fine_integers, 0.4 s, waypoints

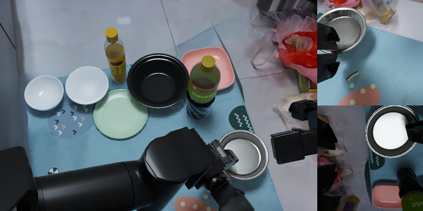R 415 -328 132, 47 -2 -88, 88 1 47, 28. L 375 -156 65, 13 -37 -92, -32 86 -40, 7. Camera 167 39 921, 41 -9 -91, -22 -97 0
41465,-32830,13173,19412,19439,4636,2786,37505,-15577,6511,-5281,29649,-6120,719

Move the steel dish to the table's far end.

41464,-32830,13172,19389,19465,4626,2796,37851,-15861,10911,-5192,29523,-6159,0
